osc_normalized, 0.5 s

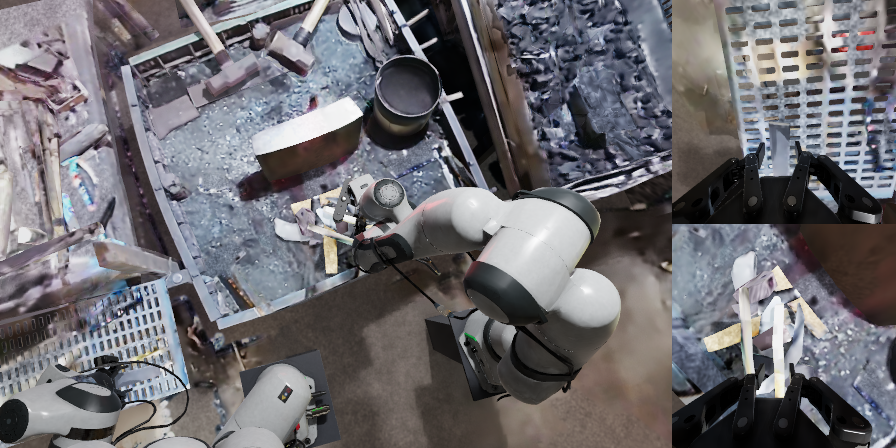R 414 -38 102, 7 12 -99, 84 -54 0, 44. L 142 657 240, 0 -2 -100, 100 0 0, 54. Camera 198 92 1304, 18 -5 -98, -25 -97 0

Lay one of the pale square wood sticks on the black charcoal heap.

[0.005, 0.007, -0.066, 0.000, 0.000, 0.000, 0.02, 0.002, 0.007, 0.005, 0.004, -0.002, 0.001, -0.19]
